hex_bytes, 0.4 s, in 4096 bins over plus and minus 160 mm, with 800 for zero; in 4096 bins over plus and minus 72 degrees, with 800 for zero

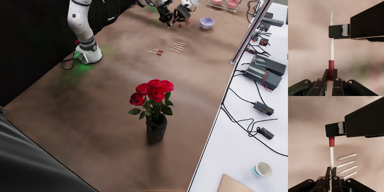R 208 749 1229, 47 84 -27, 73 -54 -42, 5. L 259 753 1294, -52 83 19, -72 -55 42, 12. Camera 869, 0 83 56, 100 0 0

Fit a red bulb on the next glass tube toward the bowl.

800800800800800800FFC88080280B800800800FFF
